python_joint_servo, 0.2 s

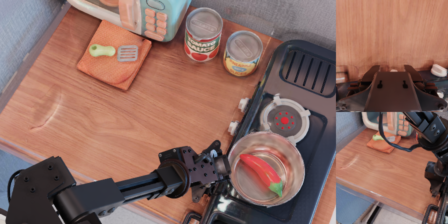R joints -30 15 34 22 29 -142, 287 -130 29, 29 3 -96, 95 7 29, 36. Camera 38 -182 854, 35 18 -92, 45 -89 0
arm.servo_j([-0.518, 0.261, 0.594, 0.381, 0.499, -2.487])
arm.gripper.move(0.036)

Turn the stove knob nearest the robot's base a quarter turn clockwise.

arm.servo_j([-0.504, 0.276, 0.568, 0.306, 0.539, -2.407])
arm.gripper.move(0.046)
